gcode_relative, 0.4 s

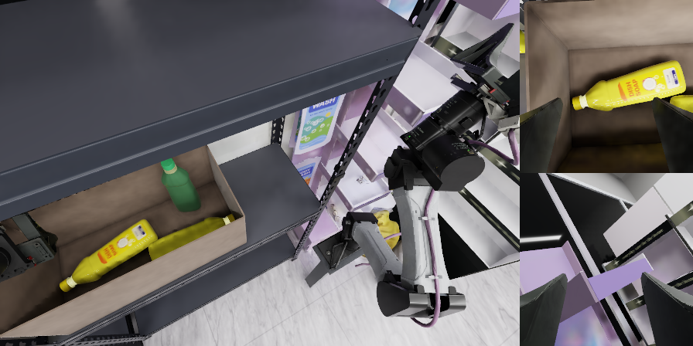R 49 -543 592, -4 -61 79, -68 -56 -47, 72. L 274 336 290, 81 -3 -58, -4 -100 -1, 87. Camera -86 -22 800, 48 -26 -84, -47 -88 0

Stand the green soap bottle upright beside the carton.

T1 G91 G1 X1.3 Y27.0 Z10.0 A-8.4 B-5.3 C7.8 S71.7
